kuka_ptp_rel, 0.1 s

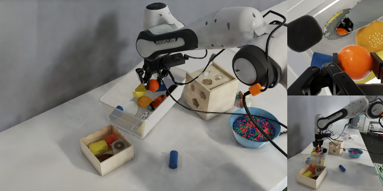R joints 5 35 -5 -86 4 122 12, 713 14 69, 2 1 -100, 21 98 1, 49. Camera -175 748 993, 60 -47 -65, -61 -79 0

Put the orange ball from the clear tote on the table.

PTP_REL {A1 0.20, A2 -2.24, A3 -0.04, A4 -0.41, A5 -0.24, A6 -1.91, A7 0.23}
GRIP(8.3)
